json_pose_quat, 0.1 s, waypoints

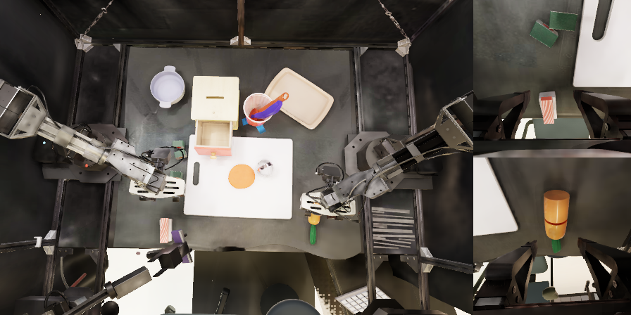R -184 -266 68, -22 3 -97, -10 -99 0, 57. L -151 210 90, -17 -1 -98, 0 -100 1, 58. Camera -201 -18 1019, 20 1 -98, 3 -100 -1
{"right": {"position": [-0.184, -0.266, 0.068], "rotation": [0.007, -0.992, 0.050, 0.113], "gripper": 0.057}, "left": {"position": [-0.151, 0.210, 0.090], "rotation": [0.003, 0.996, -0.001, -0.088], "gripper": 0.058}}

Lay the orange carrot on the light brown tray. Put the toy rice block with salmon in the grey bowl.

{"right": {"position": [-0.179, -0.268, 0.065], "rotation": [0.002, -0.992, 0.051, 0.111], "gripper": 0.058}, "left": {"position": [-0.191, 0.221, 0.068], "rotation": [-0.003, 0.996, 0.004, -0.088]}}
